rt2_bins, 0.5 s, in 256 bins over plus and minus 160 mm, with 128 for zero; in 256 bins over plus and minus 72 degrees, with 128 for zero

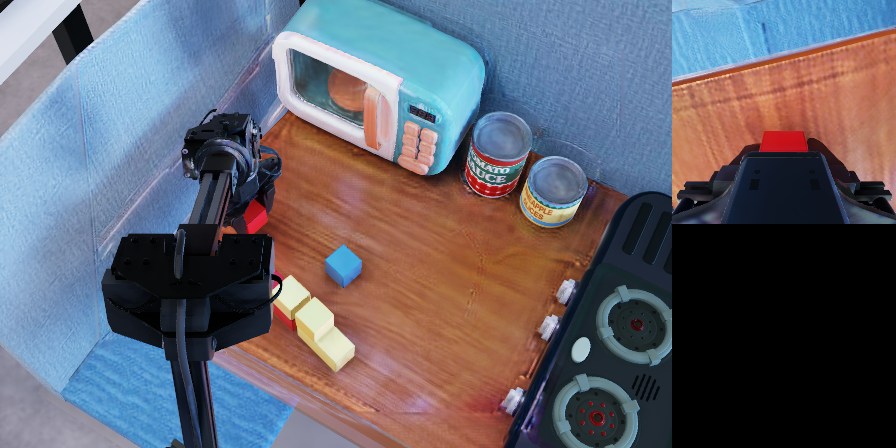R 307 207 48, 0 1 -100, 99 -17 0, 29. Camera -14 -125 870, 39 26 -88, 55 -83 0

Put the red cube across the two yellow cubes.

0 88 55 156 128 128 124 178
